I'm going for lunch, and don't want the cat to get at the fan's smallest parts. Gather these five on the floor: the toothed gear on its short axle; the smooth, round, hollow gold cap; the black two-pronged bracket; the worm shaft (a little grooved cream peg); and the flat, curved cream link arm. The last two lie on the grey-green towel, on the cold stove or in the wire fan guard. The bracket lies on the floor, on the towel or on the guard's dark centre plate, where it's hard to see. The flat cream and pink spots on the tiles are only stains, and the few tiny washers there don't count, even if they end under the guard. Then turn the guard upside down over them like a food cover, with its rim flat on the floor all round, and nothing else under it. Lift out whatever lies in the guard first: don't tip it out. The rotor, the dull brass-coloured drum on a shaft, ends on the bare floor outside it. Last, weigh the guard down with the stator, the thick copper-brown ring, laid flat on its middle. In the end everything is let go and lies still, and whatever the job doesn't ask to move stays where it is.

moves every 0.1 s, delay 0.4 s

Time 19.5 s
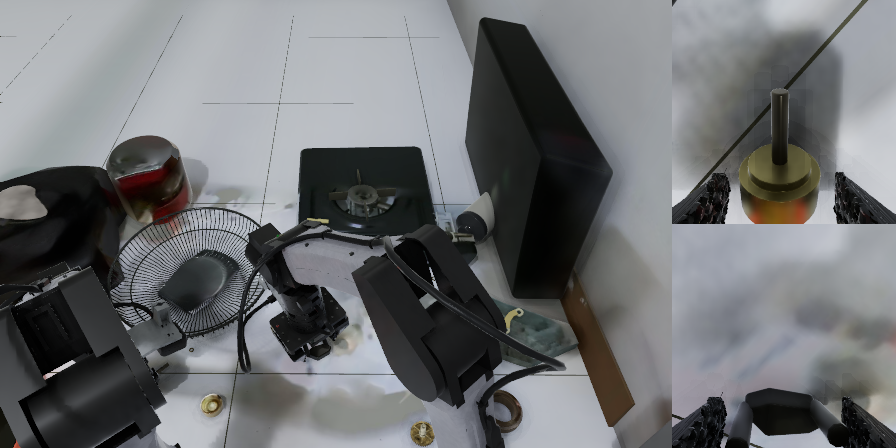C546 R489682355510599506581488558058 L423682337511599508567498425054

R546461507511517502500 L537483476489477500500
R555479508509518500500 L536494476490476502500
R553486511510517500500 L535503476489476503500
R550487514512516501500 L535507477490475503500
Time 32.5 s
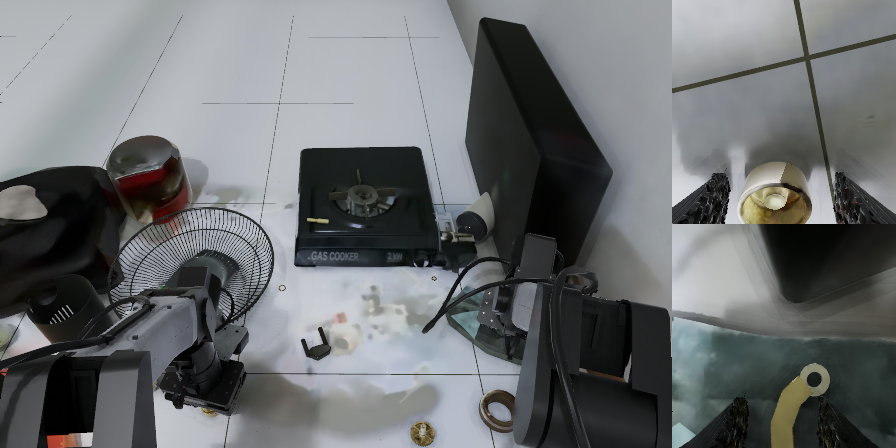C546 R571679370521584550592500461036 L452685331502600500597498477054

R498501492497500501500
R497502492497500501500
R497502492497500501500
R497502492497500501500
R498502492497500501500
R498502492497500501472 L500500500501500500469
R498502493497500501472 L500500500501500500469
R498503493497500501486 L500500500501500500484
R498503494497500501493 L500500500501500500492
R498503494497500501493 L500500500501500500492
R498502495498500501493 L500500500501500500492
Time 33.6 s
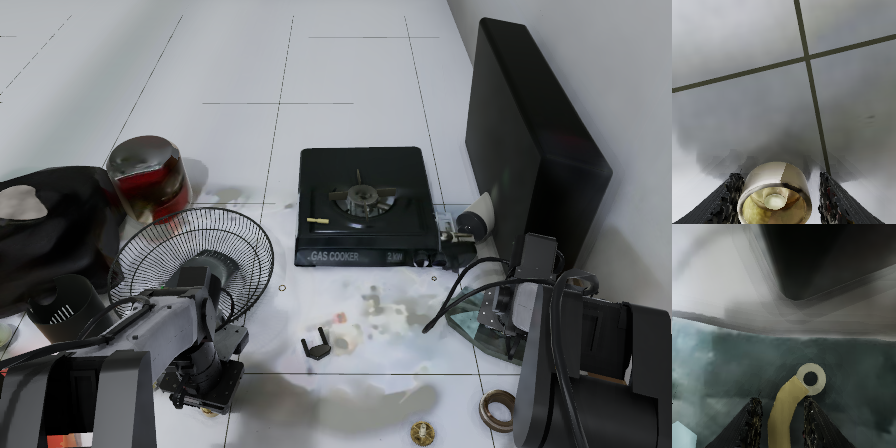C546 R571679369521584549592500461020 L452685331502600500597498477035

R498502495
R498502495
R498502495
R498502495
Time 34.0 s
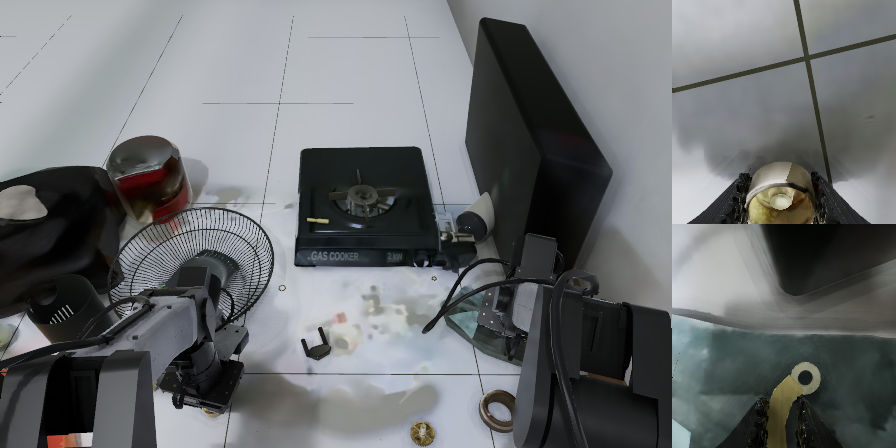C546 R571679369521585549592500461016 L452685331502600500597498477031

R498502496 L500502499
R498502496 L500502499
R499502497 L500502499
R499502497 L500502499
R499502497 L500502499
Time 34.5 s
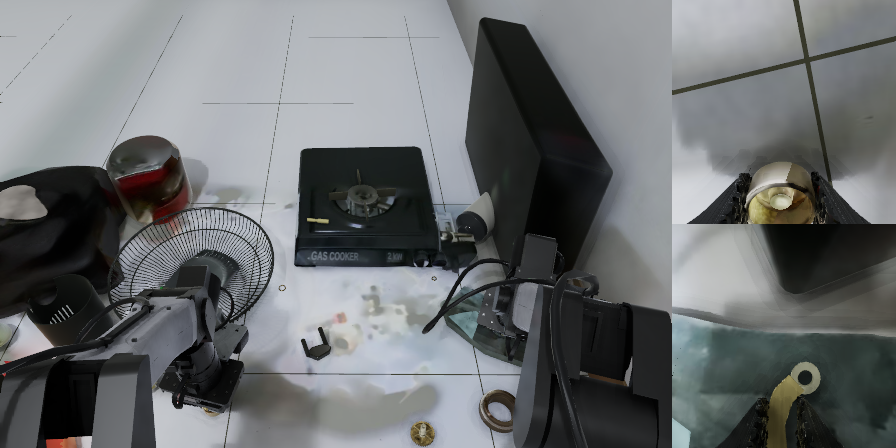C546 R571679368521585548592500461016 L452684331502600501597499477031

R499502498 L500502499
R499502498
R499502498
R499501498
R499501498
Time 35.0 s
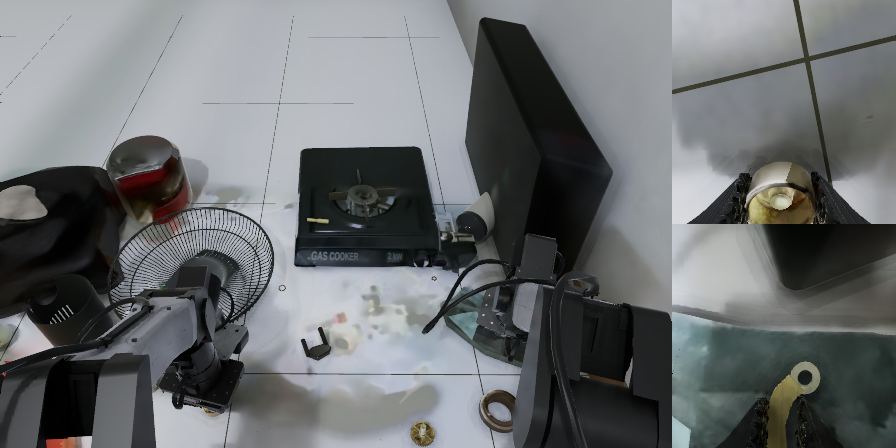C546 R570679368520585548592500461016 L452684331502600501597499477031

R499501498
R499502498
R499501498
R499501499
R499501498
R500501499
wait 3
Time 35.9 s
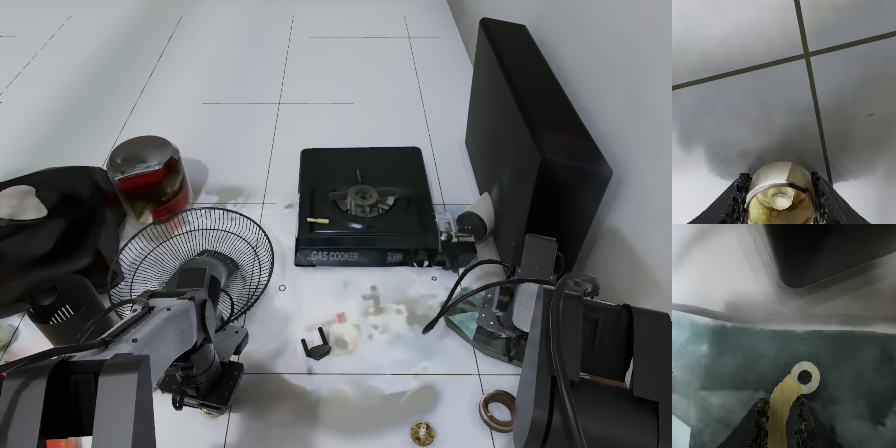C546 R570679368520586548592500461016 L452685331502600500597499477031

R498488499 L501483499
R497474499 L500466499
R482463498500496500490 L512452508
R469455503502493499490 L523445515
R460463504503491499490 L535465515496500500490
R459475503503492499490 L538487511493498500490
R464485501502494499490 L537503510491495500490
R479489503503498498490 L524502507494494501490
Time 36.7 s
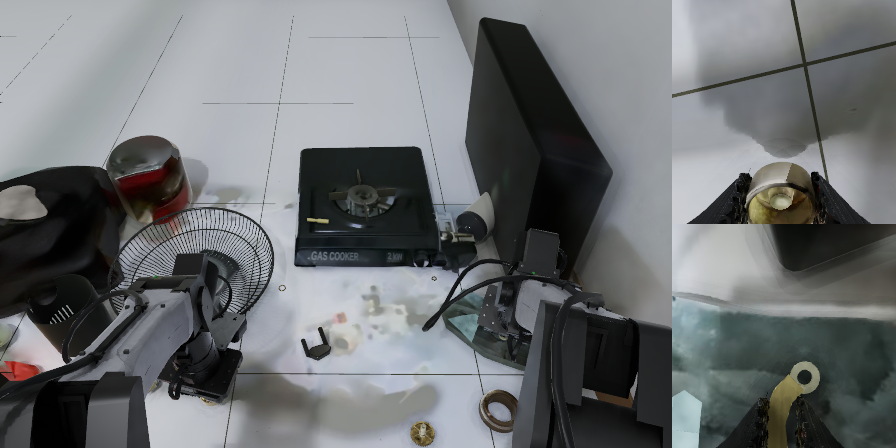C546 R568674365518587545593500463016 L453676334501600505597500476031

R481488504504499498490 L522504514498494501490
R481488505504499497490 L522507517501495500490
R478488504504498497490 L525511521501497500490
R480489505505498497490 L523510522503497500490
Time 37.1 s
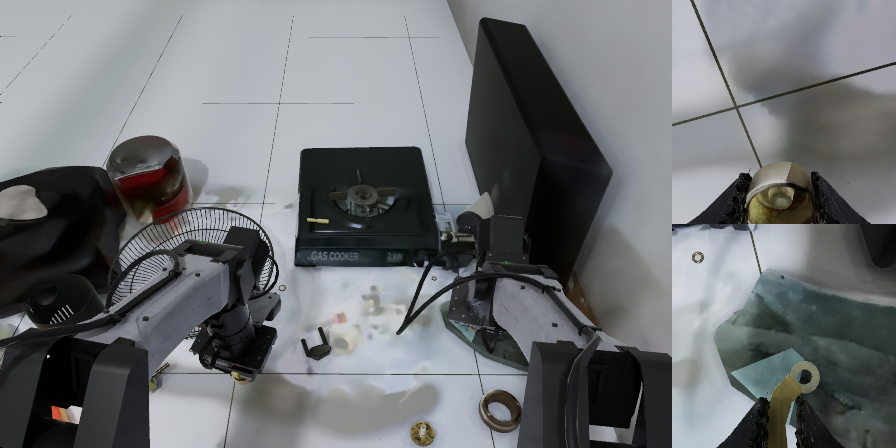C546 R553668364510588547597502475016 L465673338501600500596499473031

R490488507505501497490 L518504521504498499490
R493488508506502497490 L513504518504498499490
R495489508505502497490 L509505515504498499490
R494489508506501498490 L508506512503499500490
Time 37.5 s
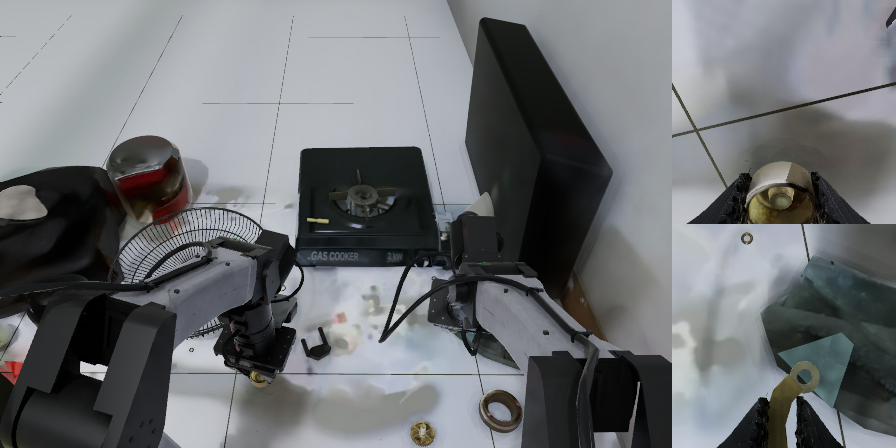C546 R544668363507588546598502481016 L470677340500600495597499475031

R495488509506501498490 L507507509
R495488509506501498490 L506509505
R495489509506501497490 L504510503
R495489509506501497490 L503511501
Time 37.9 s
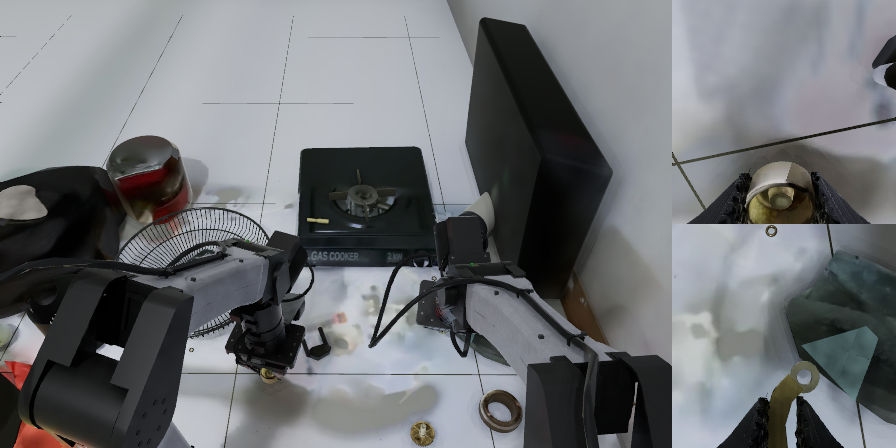C546 R541668362506589546599501484016 L473680343501600498597498477031

R497489509506502497490 L503510500
R500489510506503498490 L503507500
R502488510506503498490 L503505499
R502488510506503498490 L502504499
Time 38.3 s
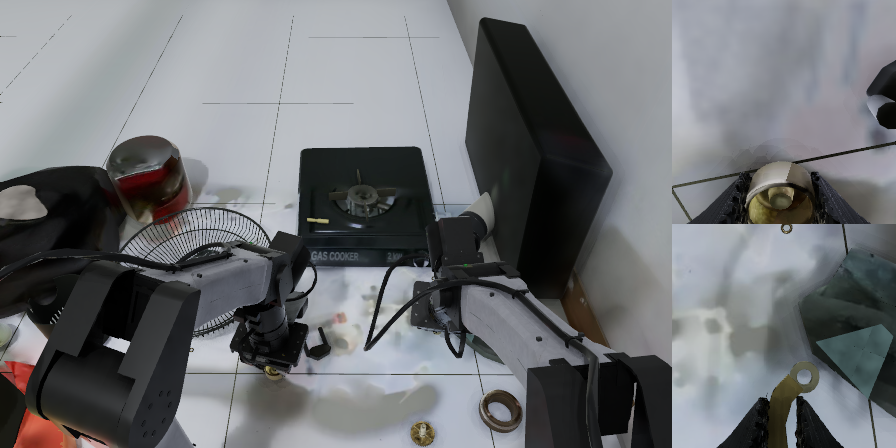C546 R538668362505589546599502486016 L474682345502600500597498477031

R502488510506503498490 L502503498
R502488511506503498490 L502503498
R502488511506502498490 L502503498
R502488511506502497490 L502503498
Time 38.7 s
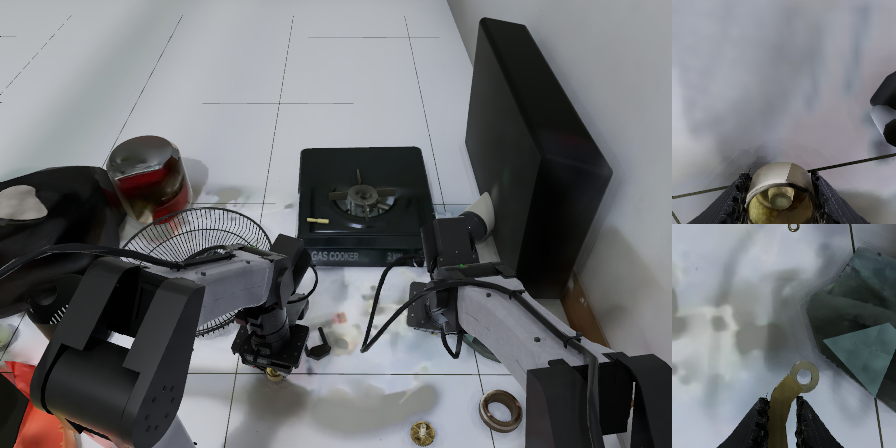C546 R537668362505589546599502486016 L474684345502600500597498477031

R502488512507502497490 L502503498
R502488512507502498490 L502503498
R502488512507502498490 L501502498
R502488512507502498490
R502488512507502498490
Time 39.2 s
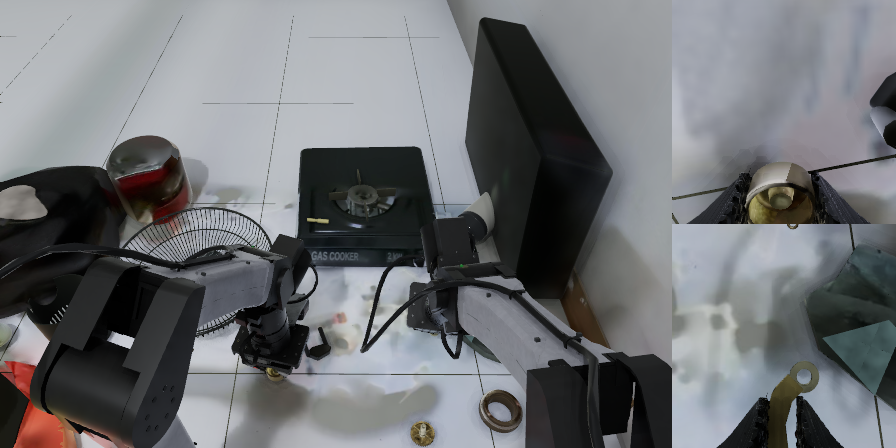C546 R537668362505589546599502486016 L474684345502600500597498477031

R502488512507502498490
R501489511506502498490
R500490511506502499490
R499491510505501499490
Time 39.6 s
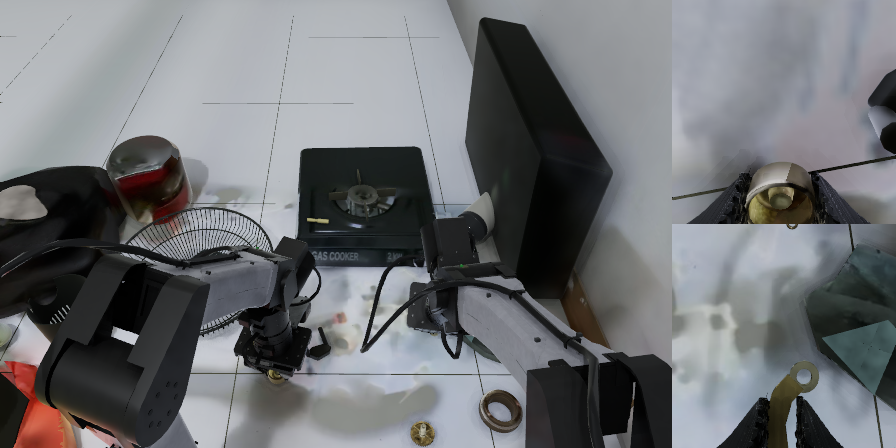C546 R537668362505589546599501486016 L475684345501600499597499477031

R500492509504501500490
R499492509504501500490
R499492509504500500490
R499492509504500500490
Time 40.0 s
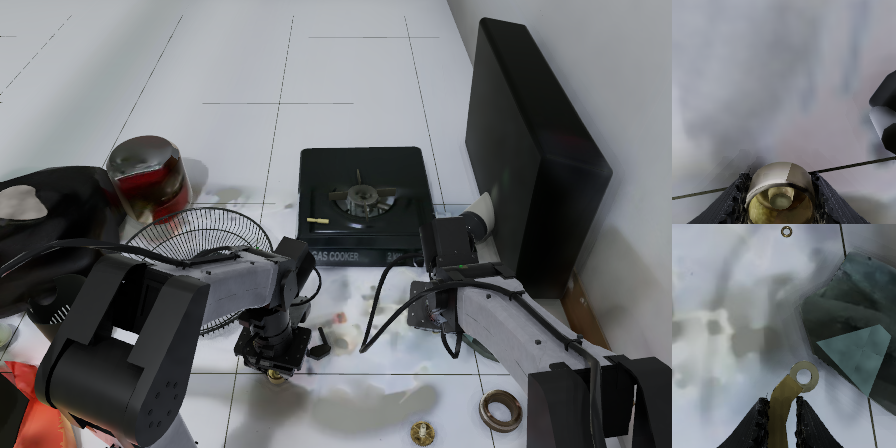C546 R538667362508588547599500485016 L475684345501600499597499477031

R499492509504500500490
R499492509504500500490
R499492509504500500490
R499493508504500500490
R499495505
R499498502
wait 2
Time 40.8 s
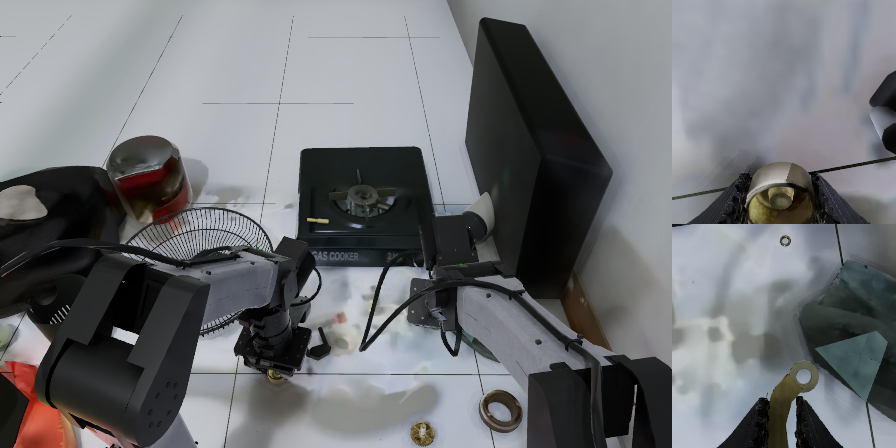C546 R538666363508587549599500484016 L475684345501600499597499477031

L500500500500500500516
L500500500500500500516
L500485500500501500512
L500470500
